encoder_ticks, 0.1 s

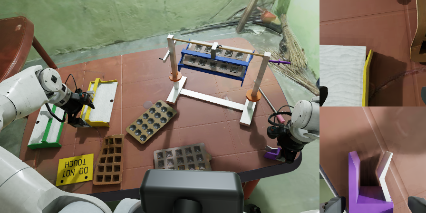R joints 42 -41 -83 -109 59 21 26, 337 -303 43, 3 9 -100, 97 -23 1, 55. L joints -39 -35 77 -73 -47 -11 -56, 435 425 118, 7 -23 -97, -100 -6 -6, 82. Camera -4 -11 851, 54 17 -82, 9 -99 -14
2528,1581,1109,803,2715,2289,2345,55,1602,1645,2922,1216,1510,1925,1409,82

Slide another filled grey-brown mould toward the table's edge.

2571,1585,1091,789,2712,2294,2366,56,1602,1645,2922,1216,1510,1925,1409,82
